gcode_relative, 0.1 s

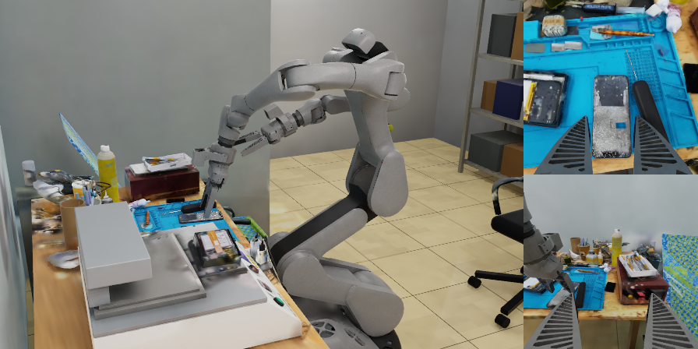R 356 -252 178, 93 1 -35, 1 -100 0, 119. L 539 -55 36, 30 -4 -95, -12 -99 0, 76. Camera 952 1694 814, -31 -89 -34, -94 33 0

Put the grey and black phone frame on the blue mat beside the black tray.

T2 G91 G1 X-0.1 Y0.1 Z-0.8 A0.0 B0.0 C0.0 S76.6
